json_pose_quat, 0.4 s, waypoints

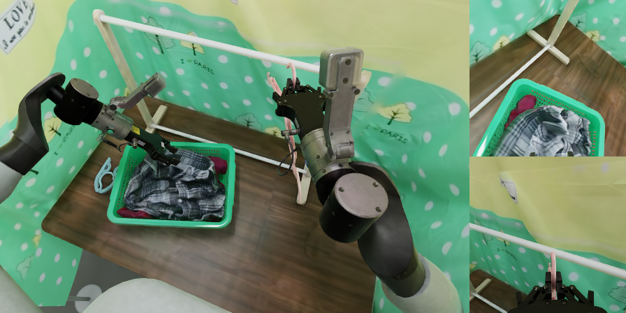R 491 -17 478, 89 42 -16, 43 -90 0, 5. L 411 245 215, 12 -66 -74, -78 -53 34, 44. Camera 126 -18 844, 46 14 -88, 30 -96 0
{"right": {"position": [0.491, -0.017, 0.478], "rotation": [0.142, -0.744, -0.169, -0.631], "gripper": 0.005}, "left": {"position": [0.411, 0.245, 0.215], "rotation": [0.292, 0.850, -0.387, 0.206], "gripper": 0.044}}

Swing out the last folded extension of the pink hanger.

{"right": {"position": [0.492, -0.018, 0.477], "rotation": [0.139, -0.745, -0.167, -0.631], "gripper": 0.000}, "left": {"position": [0.381, 0.268, 0.205], "rotation": [0.179, 0.769, -0.589, 0.173], "gripper": 0.045}}
